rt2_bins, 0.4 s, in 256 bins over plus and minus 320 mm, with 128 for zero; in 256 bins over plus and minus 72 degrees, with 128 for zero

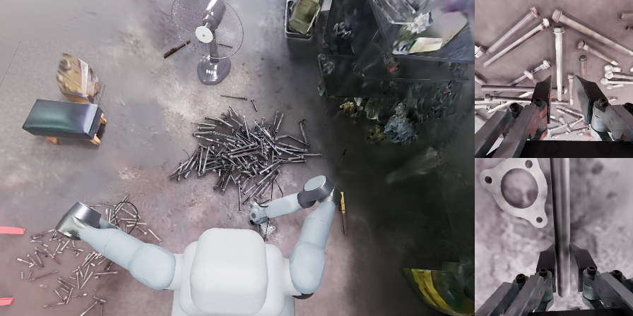R 244 -116 33, 0 -1 -100, -46 89 -1, 17. L 100 701 73, -3 41 -91, -92 34 18, 26. Camera 56 -19 1564, 36 2 -93, 4 -100 -1

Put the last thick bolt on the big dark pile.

0 134 128 157 128 128 128 255 135 124 148 128 137 128 186
